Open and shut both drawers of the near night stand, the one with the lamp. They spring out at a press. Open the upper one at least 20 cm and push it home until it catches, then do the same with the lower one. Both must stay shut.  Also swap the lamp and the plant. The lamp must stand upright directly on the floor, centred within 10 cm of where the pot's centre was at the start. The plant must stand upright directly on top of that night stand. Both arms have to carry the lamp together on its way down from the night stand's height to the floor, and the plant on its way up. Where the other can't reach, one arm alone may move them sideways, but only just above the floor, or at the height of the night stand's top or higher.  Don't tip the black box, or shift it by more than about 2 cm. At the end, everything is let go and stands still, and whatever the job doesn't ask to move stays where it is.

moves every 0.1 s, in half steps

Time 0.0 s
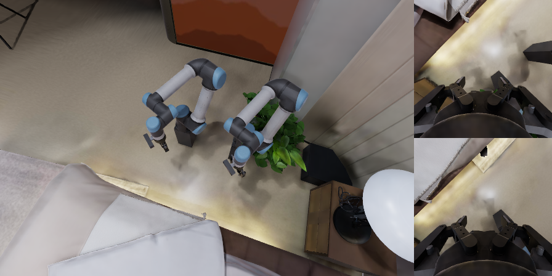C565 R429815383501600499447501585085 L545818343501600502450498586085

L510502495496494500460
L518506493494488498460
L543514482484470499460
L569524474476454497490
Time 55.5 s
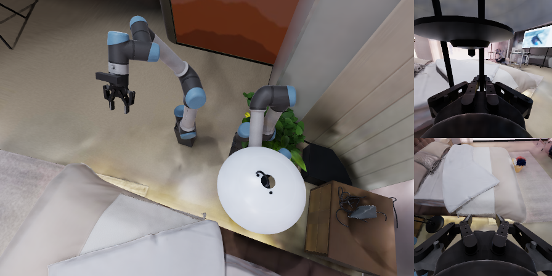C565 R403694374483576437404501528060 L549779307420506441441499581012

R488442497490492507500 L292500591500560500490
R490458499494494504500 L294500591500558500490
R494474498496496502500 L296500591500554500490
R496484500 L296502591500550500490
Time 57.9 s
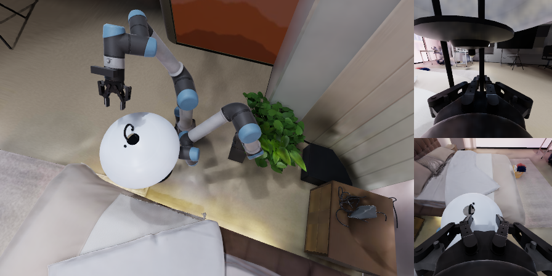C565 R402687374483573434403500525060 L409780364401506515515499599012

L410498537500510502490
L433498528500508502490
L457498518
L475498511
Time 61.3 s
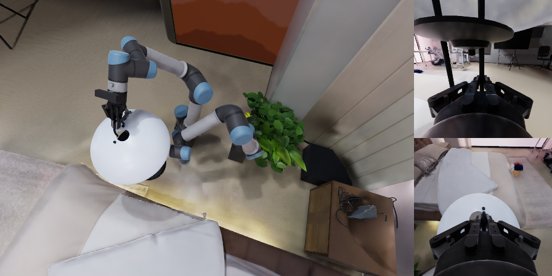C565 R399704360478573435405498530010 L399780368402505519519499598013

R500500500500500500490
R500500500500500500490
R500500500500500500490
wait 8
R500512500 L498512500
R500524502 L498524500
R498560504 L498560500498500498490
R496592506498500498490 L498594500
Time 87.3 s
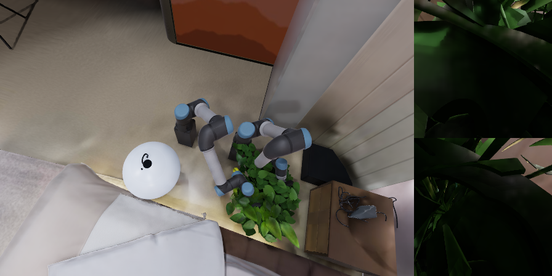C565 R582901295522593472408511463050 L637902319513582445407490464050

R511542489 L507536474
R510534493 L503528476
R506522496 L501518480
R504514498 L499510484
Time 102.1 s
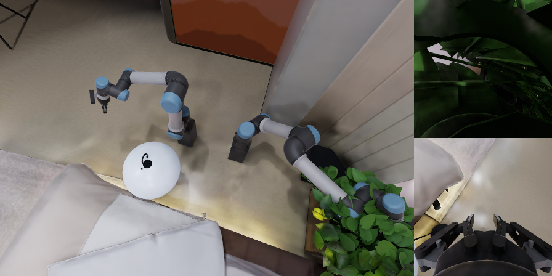C565 R314819457463593496474494597050 L739794255546580463419521445011

R323604675496548508500 L565540547481500527490
R323604675497548510500 L562542545481500529490
R323604675497548510500 L560542543481500527490
R321604676497548510500 L556542541483500527490
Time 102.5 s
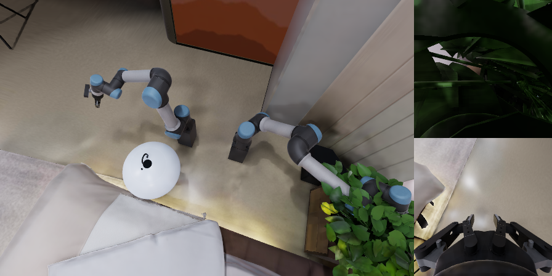C565 R292831477460592502494495600050 L746799260537582456418507444011

R321604676497548510500 L548538536485500523490
R321604678497548510500 L542534532487500521490
R323604677497546510500 L535530526489500517490
R323606677497546510500 L529526525491498515490
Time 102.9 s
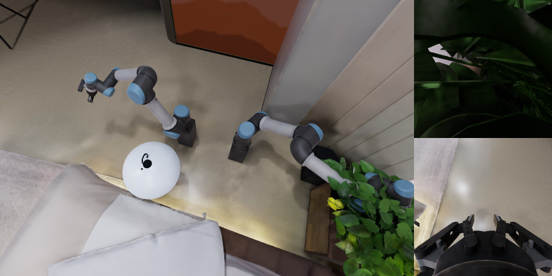C565 R271843497457590508513497599050 L752803264530582452417497444011

R334600667496544508500 L525520521491498513490
R346594658496542508500 L521516517493498512490
R377578629496534506500 L517510513495500510490
R405562601498528506500 L513506509494500508490
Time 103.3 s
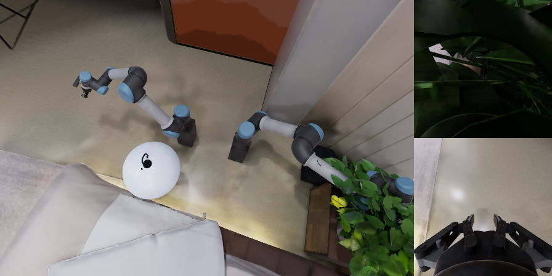C565 R253854514456589514529499596050 L754806266527582449418492443011

R438542569498518504500 L508502508
R464528544498512502500 L504500504
R481516527498506500500
R491510518
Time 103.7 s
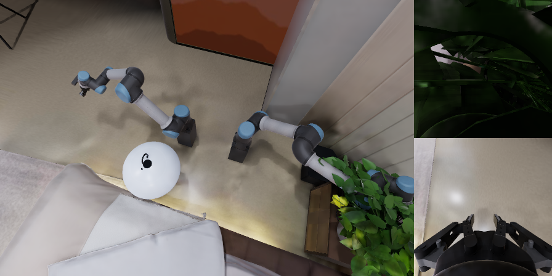C565 R247857520456588516534500594050 L755806266525582448418490444011

R497508514
R499506510
R498506508
R500504506
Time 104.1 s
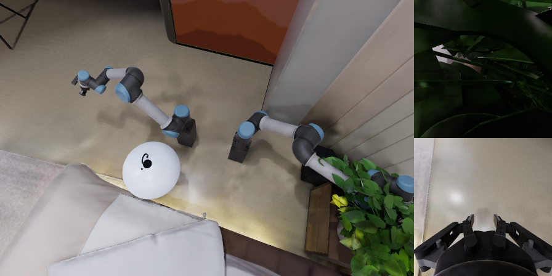C565 R246858521456588516535500594050 L755806266525582448418489444011

hold
hold
hold
hold
hold
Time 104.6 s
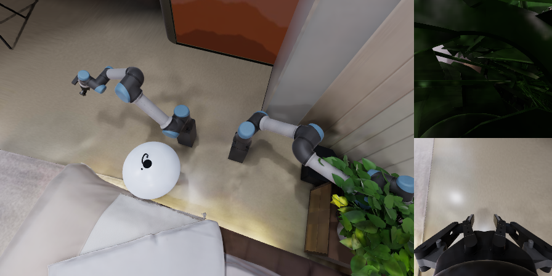C565 R246858522456588516535500594050 L755806266525582448418489443011

L500500500502500498540
L500500500502500498540
L498498502500500498540
L496494502500500500540
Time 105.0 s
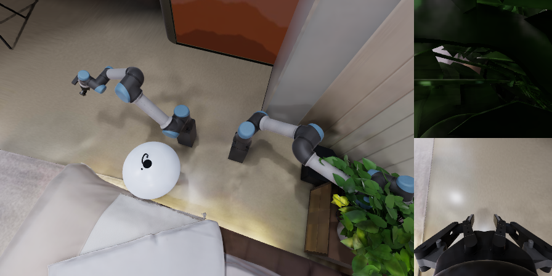C565 R246858522456588516535500594050 L756805267526582448418490443028

L485466521500500500540
L476442537500500502524
L457418558502502502509
L440404575504504502509
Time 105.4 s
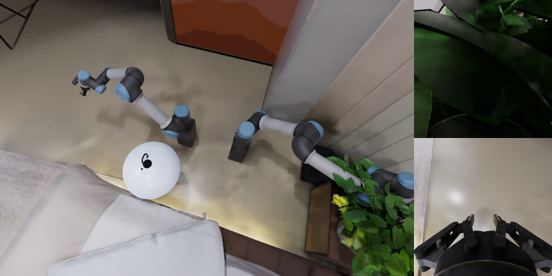C565 R246858522456588516535500594050 L753798270526581448418490443059

L394414588510510503500
L353428596516516503500
L313448600522524505500
L283464599526528505500
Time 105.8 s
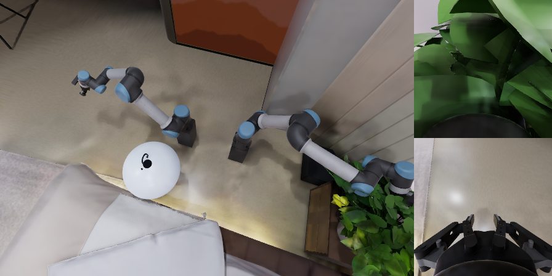C565 R246858521456588516535500594050 L739788281523584451415493447060

L265476598528532507500
L255482599528532507500
L251486599530532506500
L251488599530532506500
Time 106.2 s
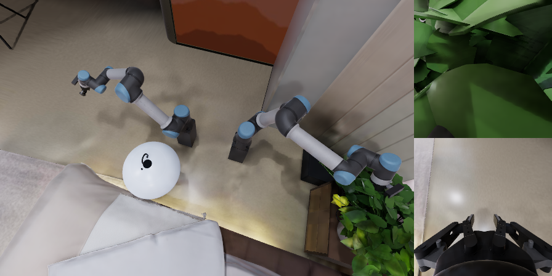C565 R246858521456588516535500594050 L711783293516589458409497458060

L249490597528534505500
L249492597528534505500
L246494591526534505500
L246496587524534505500
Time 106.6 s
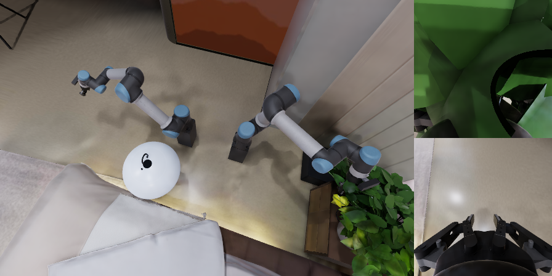C565 R246858521456588516535500594050 L681780304510594466404500470060

L244500581522532505500
L244504577520532503500
L243508571516532503500
L241512566514532501500
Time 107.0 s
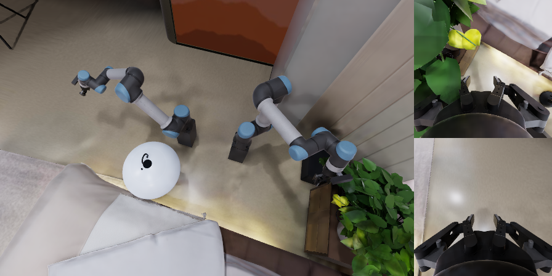C565 R246858521456588516535500594050 L651779313505596472401501483060

L241516560512532501500
L241520556510532501500
L240522552508532502500
L240522550508530502500
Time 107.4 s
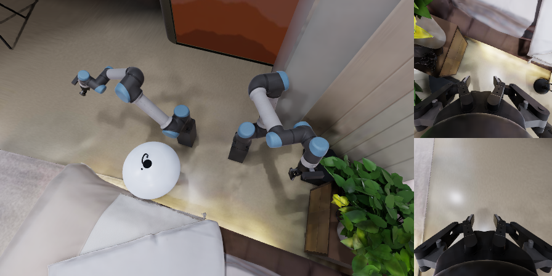C565 R246858521456588516535500594050 L624779318502597474400501495060

L240522550508530502500
L240522550508530502500
L240522550506530500500
L242522549506530500500
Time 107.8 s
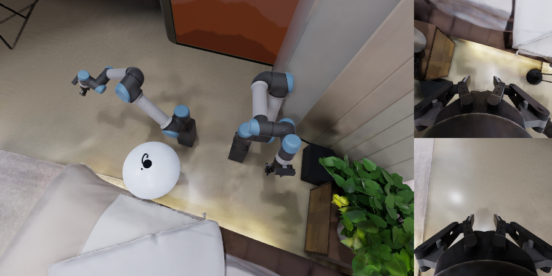C565 R246858521456588516535500594050 L589781324498597476400500509060

L242524551506530500500
L242524553508528500500
L243524555508526500500
L243524557508524498500
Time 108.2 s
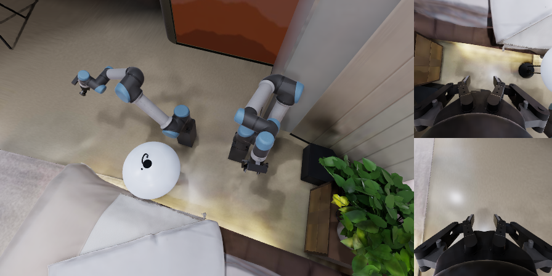C565 R246858521456588516535500594050 L558782329495597478402500520060

L243524559508520498500
L243524561510518497500
L243524563510514495500
L243524567510512495500
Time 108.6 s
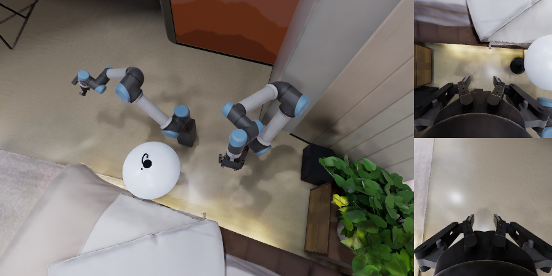C565 R246858521456588516535500594050 L531784335494598481404499527060

L243524569510508495500
L243524571510504495500
L243524573510502495500
L243524573510500495500
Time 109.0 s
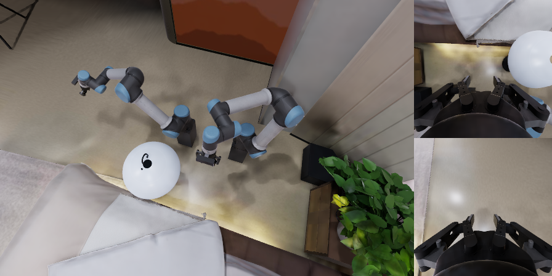C565 R246858521456588516535500594050 L497786343494599484405499530060

L244526575510500495500
L244526575512500495500
L244526575512500495500
L244526575512500495500
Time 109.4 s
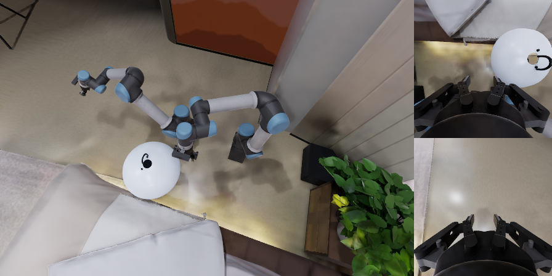C565 R246858521456588516535500594050 L467787351495599488405499530060

L244528575512500493500
L246528575510500493500
L246530575510500493500
L246530577510500493500
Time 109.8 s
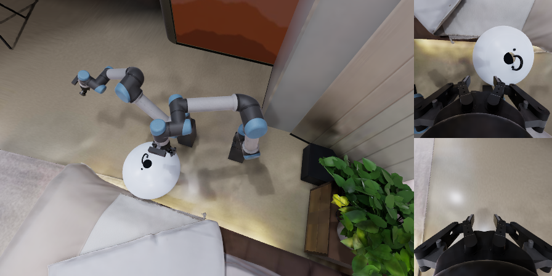C565 R246858521456588516535500594050 L440789358496600492405499530060

L261530572510500493500
L277530570510500493500
L321528557508500496500
L362526545508500496500
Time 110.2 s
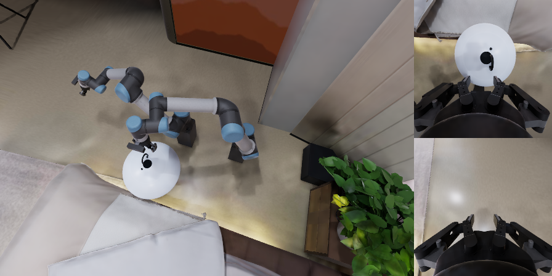C565 R246858521456588516535500594050 L410790366497600495405499530060

L410524533506500496500
L447520523
L471518516
L485516511
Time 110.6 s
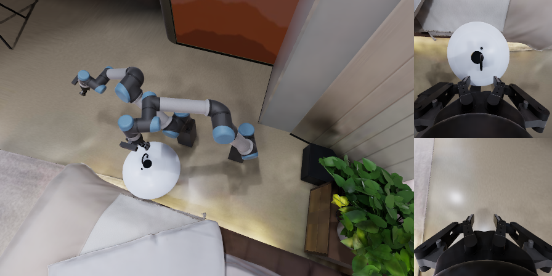C565 R246858521456588516535500594050 L401791369498600497404499530060

L492516508
L496516508
L498514506
L498512506
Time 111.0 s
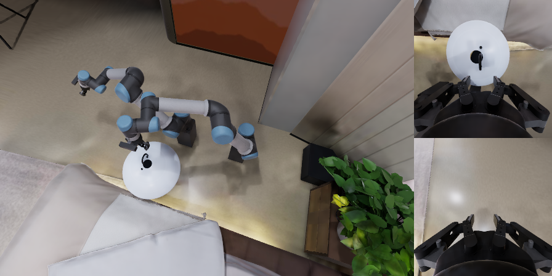C565 R246858521456588516535500594050 L401793369499600497405500530060

L500508504
hold
hold
hold
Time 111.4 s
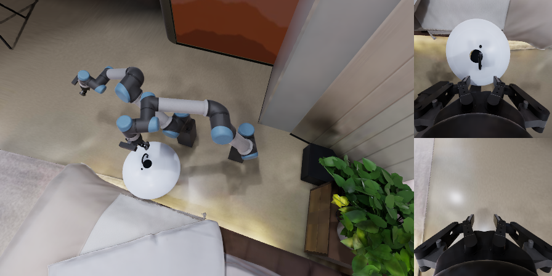C565 R246858521456588516535500594050 L400793370500600497405500530060

hold
L502496498
L500496498
L500494498
L500494498
L500494498
L500494498
L499506490
L499520482498502500500
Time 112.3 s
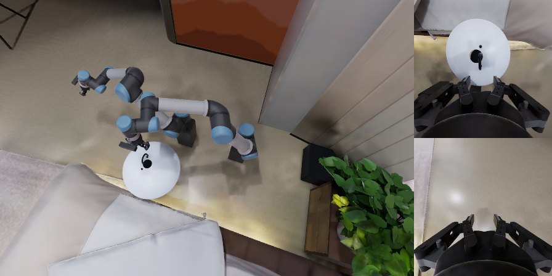C565 R246858521456588516535500594050 L400794370499600497405500530060

L498544464
L497566450500504500500
L497580442
L497588440500506500500
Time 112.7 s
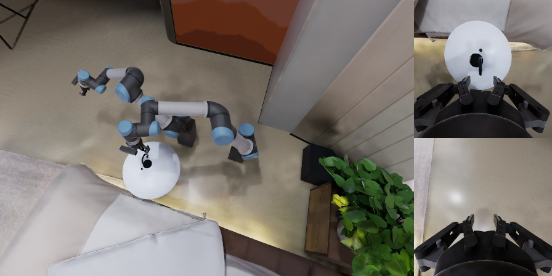C565 R246858521456588516535500594050 L400798366499600497405500531060

L498588452
L498586464
L499574476
L499564486
